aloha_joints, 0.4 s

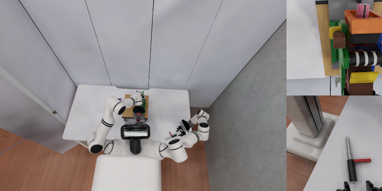R joints 36 71 30 36 -55 75 -138, 234 -354 48, -23 39 -89, 91 41 -6, 36. L joints -138 -86 33 -78 50 -28 105, 461 13 273, 53 -1 -85, 2 100 0, 40. Camera -178 -48 1465, 48 2 -88, 6 -100 0
[-2.414, -1.494, 0.569, -1.368, 0.869, -0.493, 1.837, 0.73, 0.630, 1.238, 0.522, 0.629, -0.957, 1.304, -2.407, 0.65]

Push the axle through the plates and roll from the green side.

[-2.414, -1.494, 0.569, -1.368, 0.869, -0.493, 1.837, 0.00, 0.613, 1.317, 0.509, 0.609, -0.973, 1.248, -2.412, 0.66]
